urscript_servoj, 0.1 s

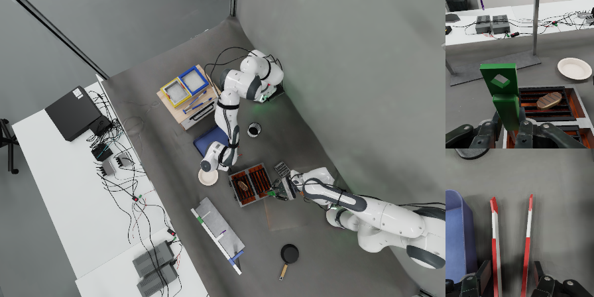R joints 15 40 17 -100 -1 114 -139, 445 -205 25, -44 -3 -90, 11 99 -8, 56. L joints -41 -12 -18 -149 84 144 -120, 347 131 233, 79 -11 -60, -15 -99 -2, 20. Camera 563 -58 1479, -8 -15 -99, -86 50 0
servoj([0.2561, 0.6913, 0.2969, -1.7489, -0.0116, 1.9840, -2.4326]) # right
rq_move(85) # right
servoj([-0.7194, -0.2143, -0.3186, -2.6073, 1.4710, 2.5063, -2.1021]) # left
rq_move(194) # left

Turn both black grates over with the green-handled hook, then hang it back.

servoj([0.2631, 0.7050, 0.2928, -1.7377, -0.0270, 1.9887, -2.4303]) # right
rq_move(84) # right
rq_move(255) # left
